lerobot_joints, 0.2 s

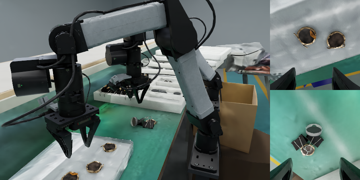R joints 51 135 133 -89 0 -3, 281 119 121, -2 -3 -100, 81 -58 0, 64. L joints 43 116 103 -78 0 63, 280 493 131, -1 0 -100, -33 -94 1, 51. Camera 1 836 411, 34 -88 -32, -93 -36 -1
{"right_j1.pos": 50.8, "right_j2.pos": 135.4, "right_j3.pos": 132.7, "right_j4.pos": -89.1, "right_j5.pos": -0.1, "right_j6.pos": -3.4, "right_grip.pos": 65, "left_j1.pos": 43.0, "left_j2.pos": 115.8, "left_j3.pos": 103.2, "left_j4.pos": -78.0, "left_j5.pos": -0.3, "left_j6.pos": 62.6, "left_grip.pos": 52}

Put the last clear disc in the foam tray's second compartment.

{"right_j1.pos": 51.2, "right_j2.pos": 134.6, "right_j3.pos": 129.8, "right_j4.pos": -85.8, "right_j5.pos": 0.0, "right_j6.pos": -3.6, "right_grip.pos": 65, "left_j1.pos": 43.0, "left_j2.pos": 115.8, "left_j3.pos": 103.2, "left_j4.pos": -78.0, "left_j5.pos": -0.3, "left_j6.pos": 62.6, "left_grip.pos": 50}
